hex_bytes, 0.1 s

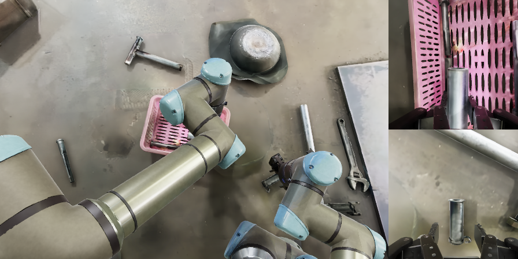R 278 901 64, 0 100 0, 49 0 -87, 54. L 33 900 195, -8 94 -33, 22 34 91, 31. Camera 973, 0 97 24, 100 0 0

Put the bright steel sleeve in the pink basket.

8008008008008008006467FC816850800800800FFD
